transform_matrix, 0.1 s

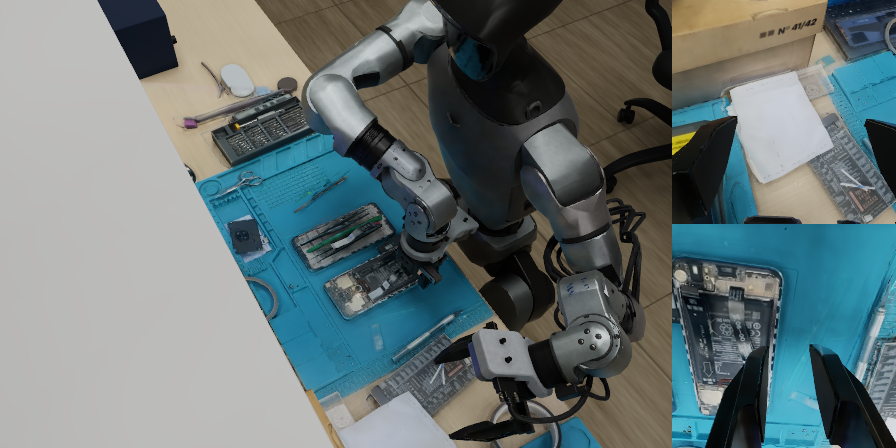R 132 77 43, 0 0 -100, -18 98 0, 25. L 222 282 158, 75 -30 -59, -36 -93 3, 82. Camera 459 465 857, -26 -53 -81, -89 45 0
right matrix: -0.984 -0.178 -0.005 0.132 -0.178 0.984 -0.003 0.077 0.005 -0.002 -1.000 0.043; gripper: 0.025
left matrix: 0.562 -0.359 0.745 0.222 -0.192 -0.933 -0.304 0.282 0.804 0.028 -0.593 0.158; gripper: 0.082

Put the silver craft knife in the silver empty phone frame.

right matrix: -0.988 -0.153 -0.007 0.129 -0.153 0.988 0.002 0.125 0.007 0.003 -1.000 0.040
